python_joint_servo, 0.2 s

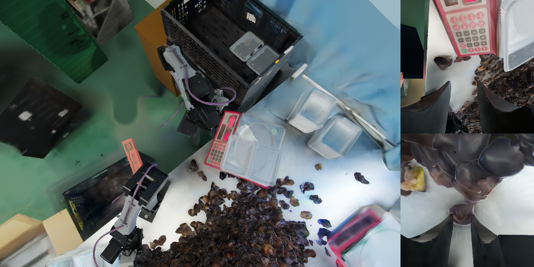R joints -98 59 22 -31 -19 -35, 12 -414 18, 28 -39 -88, -85 -52 -4, 22. L joints -37 40 55 -82 -11 -114, 119 140 196, 41 -8 -91, 89 -16 42, 32. Camera 168 -67 1058, -9 21 -97, 91 41 0
right.servo_j([-1.709, 1.037, 0.388, -0.542, -0.336, -0.614])
right.gripper.move(0.022)
left.servo_j([-0.648, 0.703, 0.961, -1.432, -0.185, -1.994])
left.gripper.move(0.032)

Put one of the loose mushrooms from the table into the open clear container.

right.servo_j([-1.714, 0.969, 0.561, -0.725, -0.338, -0.609])
right.gripper.move(0.021)
